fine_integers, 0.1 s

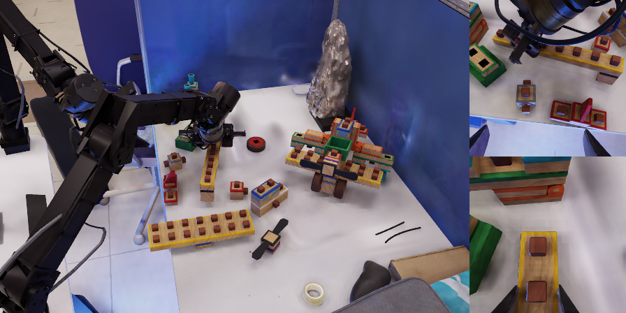R 485 60 33, 25 53 -81, 90 -44 -1, 31. L 295 35 130, 77 -12 -63, -9 -99 7, 76. Camera 161 -819 740, 31 71 -63, 92 -40 0
48533,6045,3293,-23004,-14362,-7373,3126,29469,3467,13033,27424,-770,13048,7643

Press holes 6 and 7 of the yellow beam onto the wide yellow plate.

47556,4127,8828,-22665,-14485,-7677,0,29469,3467,13025,27432,-775,13035,7732
